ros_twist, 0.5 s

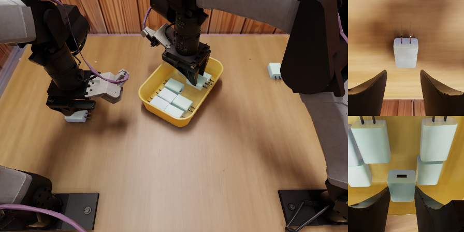R 337 -30 56, 5 0 -100, 83 -56 4, 34. L 246 295 57, 0 1 -100, -100 4 0, 49. Camera -59 40 504, 51 -1 -86, -2 -100 1

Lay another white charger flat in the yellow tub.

right_twist: {linear: {x: 0.012, y: 0.001, z: -0.017}, angular: {x: 0.02, y: 0.05, z: 0.03}}
right_gripper: {position: 0.022}
left_twist: {linear: {x: -0.005, y: 0.000, z: -0.055}, angular: {x: -0.02, y: 0.02, z: -0.02}}
left_gripper: {position: 0.049}
